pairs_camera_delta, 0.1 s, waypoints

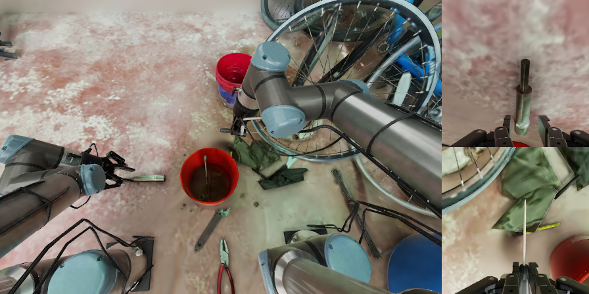R 47 -59 664, -19 42 89, -1 90 -43, 15. L -333 105 689, 60 32 73, -6 -89 44, 38. Camera 743, 3 -45 -89

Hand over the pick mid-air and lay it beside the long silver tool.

R: position x=-115 y=-20 z=-37 rotation rx=-0.6 ry=-3.1 rz=-1.4 grip=-15 | L: position x=+0 y=+0 z=+0 rotation rx=+0.4 ry=+0.4 rz=-0.2 grip=-1
